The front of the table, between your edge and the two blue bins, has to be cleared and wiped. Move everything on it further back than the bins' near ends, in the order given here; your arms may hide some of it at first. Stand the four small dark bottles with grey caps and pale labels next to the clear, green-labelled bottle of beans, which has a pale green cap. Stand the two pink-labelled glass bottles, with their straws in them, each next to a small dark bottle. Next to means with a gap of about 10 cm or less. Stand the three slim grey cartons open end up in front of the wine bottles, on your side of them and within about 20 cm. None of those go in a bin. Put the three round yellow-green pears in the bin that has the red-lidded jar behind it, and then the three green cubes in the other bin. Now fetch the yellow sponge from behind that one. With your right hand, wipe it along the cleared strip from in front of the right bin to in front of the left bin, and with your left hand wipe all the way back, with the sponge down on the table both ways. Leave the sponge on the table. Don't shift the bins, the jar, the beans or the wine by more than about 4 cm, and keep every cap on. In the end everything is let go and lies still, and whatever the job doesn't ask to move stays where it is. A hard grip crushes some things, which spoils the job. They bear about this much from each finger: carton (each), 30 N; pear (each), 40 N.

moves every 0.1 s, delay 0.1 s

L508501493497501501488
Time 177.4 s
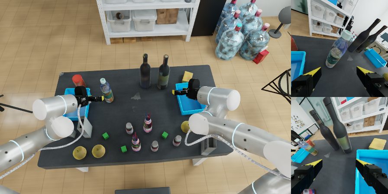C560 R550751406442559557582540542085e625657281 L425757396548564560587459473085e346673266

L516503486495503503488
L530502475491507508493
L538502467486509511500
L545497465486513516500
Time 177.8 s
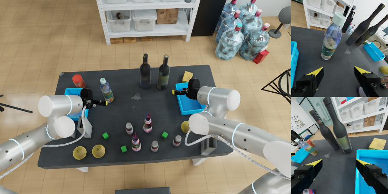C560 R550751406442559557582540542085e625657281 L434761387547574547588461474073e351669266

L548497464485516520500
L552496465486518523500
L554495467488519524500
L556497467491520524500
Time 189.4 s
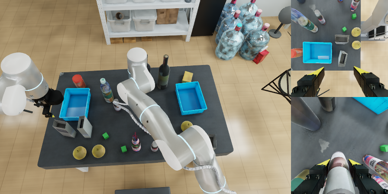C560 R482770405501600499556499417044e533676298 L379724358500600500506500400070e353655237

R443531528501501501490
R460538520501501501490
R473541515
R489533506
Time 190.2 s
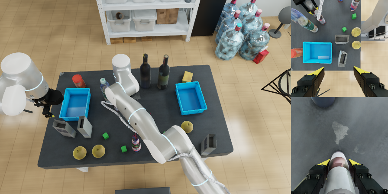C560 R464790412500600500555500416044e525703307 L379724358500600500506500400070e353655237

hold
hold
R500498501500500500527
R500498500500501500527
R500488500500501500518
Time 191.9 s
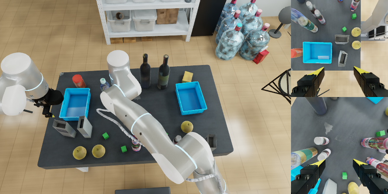C560 R467754379499600501564502423069e535658280 L379724358500600500506500400070e353655237

R527492428498494498500
R535491435499494499500
R542491439500494500500
R550492444499495500500
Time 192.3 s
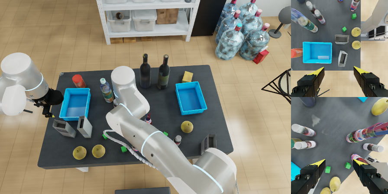C560 R479751355500600501571501430069e548643262 L379724358500600500506500400070e353655237

R555493447499495499500
R557497453499495500500
R558501454499495500500
R554516459499496500500
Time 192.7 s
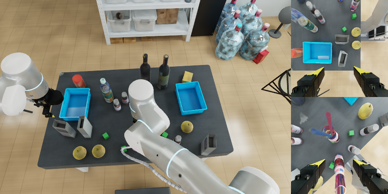C560 R501750338501600501577500436069e565634249 L379724358500600500506500400070e353655237

R547528463499496500500
R533537473498498499500
R519539483498499500500
R510525492
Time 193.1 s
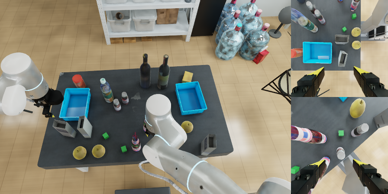C560 R513761329499600502580502440069e575631244 L379724358500600500506500400070e353655237

R507512494
R501502499
hold
hold
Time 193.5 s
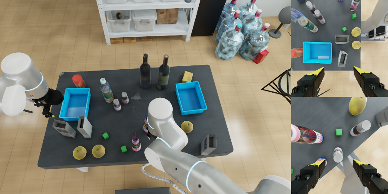C560 R514764328500600500580500440069e573632246 L379724358500600500506500400070e353655237

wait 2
R499509501
R498518502
R501535500
R502548499
R505551495498500497500
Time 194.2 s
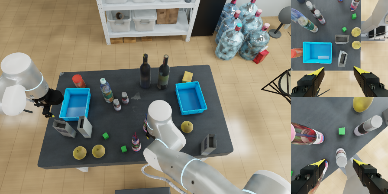C560 R512774330498600502580503440069e567634251 L379724358500600500506500400070e353655237

R505548494498500497500
R503535496
R504526496
R502513498499500499492
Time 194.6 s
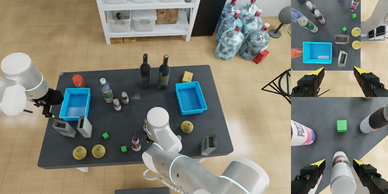C560 R513788329500600501580501440069e558637258 L379724358500600500506500400070e353655237

R502506498499500500492
R501502499500500500484
R501501499500500500484
R501500499500500500484
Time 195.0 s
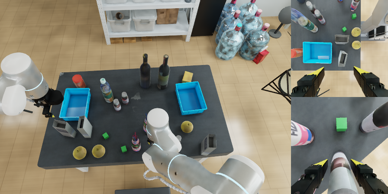C560 R514790329500600500580500440050e557638259 L379724358500600500506500400070e353655237

R500500499500500500484
R500500500500500500484
R500500500500500500484
R500500500500500500492
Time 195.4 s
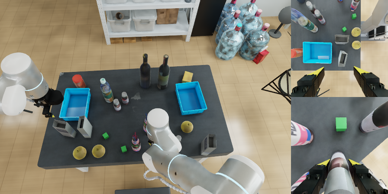C560 R514790329500600500580500440044e558638259 L379724358500600500506500400070e353655237

R500488500500500500492
R499477500500500500492
R495455505
R493441508
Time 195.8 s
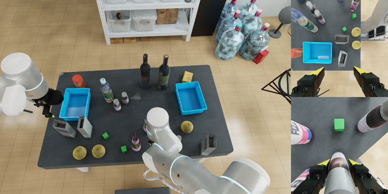C560 R515783327503600498580497440044e562636255 L379724358500600500506500400070e353655237

R483431518503500503490
R477430523502500503490
R466440533502500502490
R458451541503500502490
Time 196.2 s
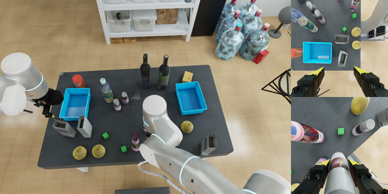C560 R508759333502600498580497440044e568634251 L379724358500600500506500400070e353655237

R450472547
R446489549
R446507549
R446516549
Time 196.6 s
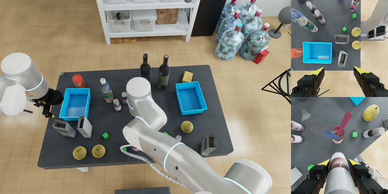C560 R488752349500600500580500440044e556639260 L379724358500600500506500400070e353655237

R448524547
R449528546
R449531545
R449532544
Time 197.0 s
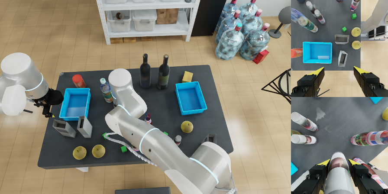C560 R468762366501600500580499440044e538654275 L379724358500600500506500400070e353655237

R449533544
R450534544
R453535542
R455536540
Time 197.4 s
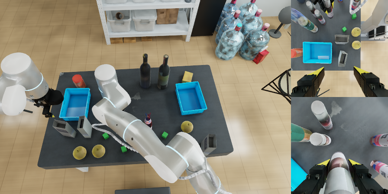C560 R449774381501600500580499440044e524676289 L379724358500600500506500400070e353655237

R466537529
R476538520
R490530509
R496522504
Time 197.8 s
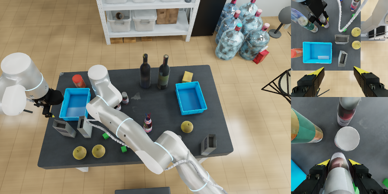C560 R439786388501600500580499440044e517695297 L379724358500600500506500400070e353655237

R499510502
R500502502
hold
hold
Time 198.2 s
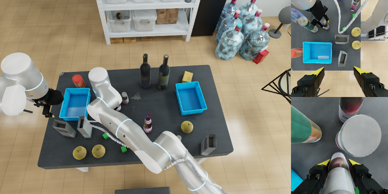C560 R439790389501600500580500440044e516698298 L379724358500600500506500400070e353655237

hold
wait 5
R500500500500500500527
R500499500500500500527
R500489500500500500518
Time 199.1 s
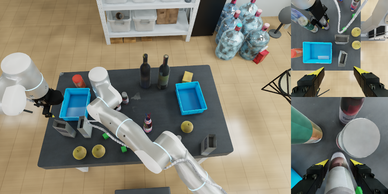C560 R439790389500600500580500440067e516698298 L379724358500600500506500400070e353655237

R500478499
R499457501
R498441501
R506436502
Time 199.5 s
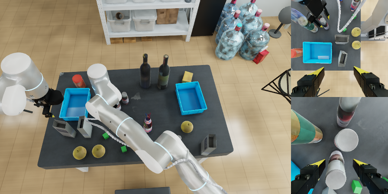C560 R440778388502600499580497440069e519693297 L379724358500600500506500400070e353655237

R517438502502499502500
R538449499500498501500
R553457496
R564466496500499500500 L511501495
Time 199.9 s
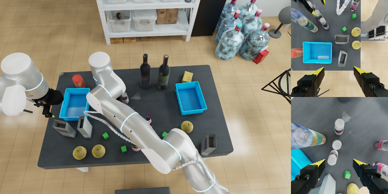C560 R451758389500600500582500442069e527678294 L379724358500600500506500400070e353654237

R568471495500498499500 L522501491
R570476493499499499500 L542500483500502500500
R570478494499499500500 L555500477
R571479494500498500500 L565500473500504499500
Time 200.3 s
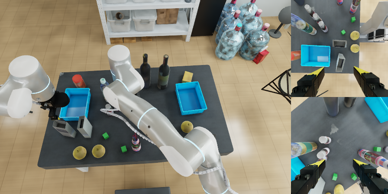C560 R477748389500600500584500446069e544660289 L392724353499600500507500400070e354654236

R570480494 L568500472500504500500
R570482491499499500500 L569501473500504500500
R570482491499498500500 L572502474500505500500
R569482490499498500500 L571503475500505501500
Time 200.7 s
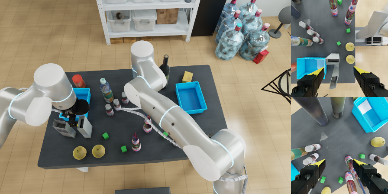C560 R503741387500600500586500449069e562649283 L418724343500600500505500400070e357652238

R568482488500498500500 L571503475500505501500
R567483485500498501500 L573502476500505500500
R566483482499498501500 L572502478500505500500
R566483481499499501500 L572503480499505500500
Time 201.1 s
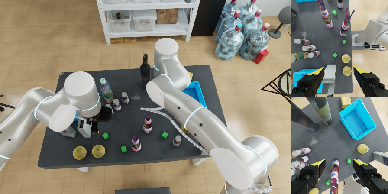C560 R529734384501600501589500454069e580642276 L446724336500600501502501400070e364650246

R566483480499498501500 L573503481499505501500
R565483478499498501500 L574503485500504501500
R564484477500498501500 L575502486500504500500
R563484476500498501500 L575502489500504500500
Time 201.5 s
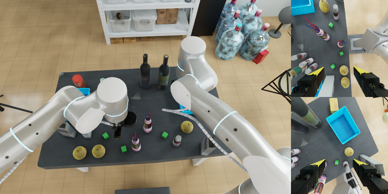C560 R555727378502600501590499457069e601640267 L474725331500600500499500400070e377648258

R562484474499498502500 L575502492500504500500
R561484474499498502500 L577503496500504500500
R560484475500498502500 L577503500500504500500
R559485474500497503500 L576506502499504500500
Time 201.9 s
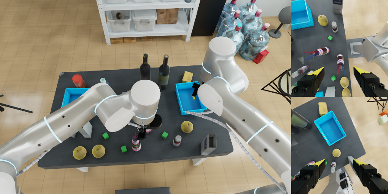C560 R581720370503600500592498461069e623645257 L501725331500600501495501400070e396649271

R558485473500497503500 L576509504499503500500
R557485473500497503500 L574518505
R556485473500497503500 L573525505500503500500
R554484474501497503500 L565538504500503501500
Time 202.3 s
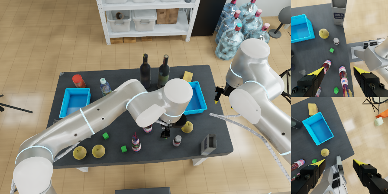C560 R603715361503600499593497464069e644655250 L526729333500600500492500400070e416654281

R553483474501497503500 L558548503500503501500
R554482474501497503500 L543561501
R556482474502498503500 L530569501
R555483474502498503500 L513563500498501501500
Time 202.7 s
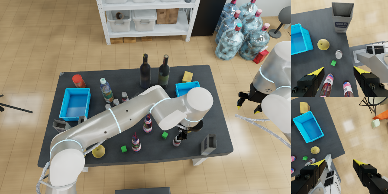C560 R629708349503600499595497469069e661671242 L548750336501600502489502401070e434663289

R554484474501498503500 L504554500
R545486478 L499531500
R537488482 L498514498
R520493490 L500503499
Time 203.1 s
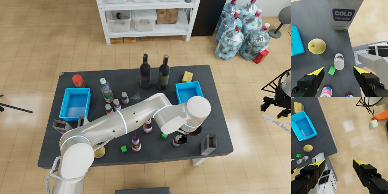C560 R649702341501600499596499471069e667680238 L549764336500600500488500401070e438669293

R506498497
hold
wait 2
L500510500
L500519500
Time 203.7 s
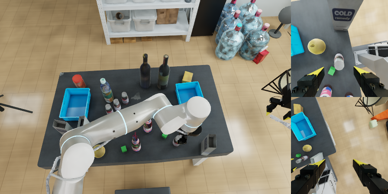C560 R650702340500600500595500470069e668682237 L549764336501600500489500401070e438670294

L498536499
L498547498
L496550497
L496547497
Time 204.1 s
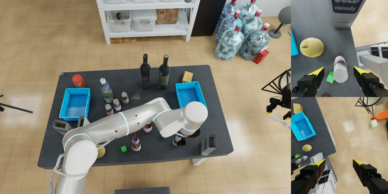C560 R650702340500600500595500470069e668682237 L550779336501600501489501401070e439674297

L497534498
L497525499
L499513500500500501492
L499506500500500501492
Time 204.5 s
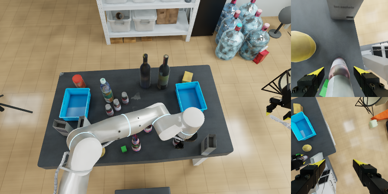C560 R650702340500600500595500470069e668682237 L549789336500600500488500401067e441678299

L500501500500500500484
L500499501500500500484
L500499501500500500484
L500499501500500500484
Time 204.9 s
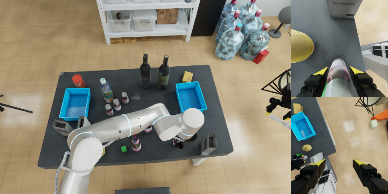C560 R650702340500600500595500470069e668682237 L549790336500600500488500401047e441679299

L500500500500500500484
L500500500500500500484
L500500500500500500492
L499490503500500500492
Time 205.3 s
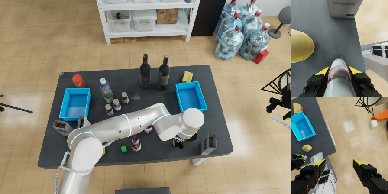C560 R650702340500600500595500470069e668682237 L549790336500600500488500401044e441678299

L497479505500500500492
L492469524
L487465540
L480469555
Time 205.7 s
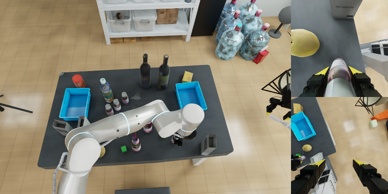C560 R650702340500600500595500470069e668682237 L545781342499600499486499401044e439677299

L476474561
L473479564
L473480565
L472481564
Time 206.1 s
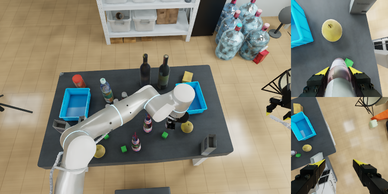C560 R650702340500600500595500470069e668682237 L534772365499600499486499401044e435678301

L471483563
L468484560
L465484558
L461484556
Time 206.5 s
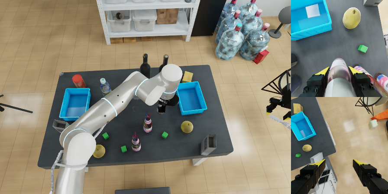C560 R650702340500600500595500470069e668682237 L520766387499600499486499401044e433682304

L458484554
L454484551
L452484549
L448484545
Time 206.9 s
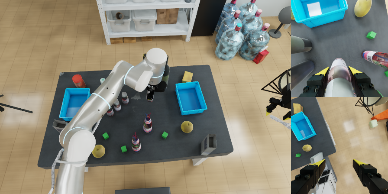C560 R650702340500600500595500470069e668682237 L502759405500600499486499401044e430686307

L446484542
L442486539
L440486539
L439497537
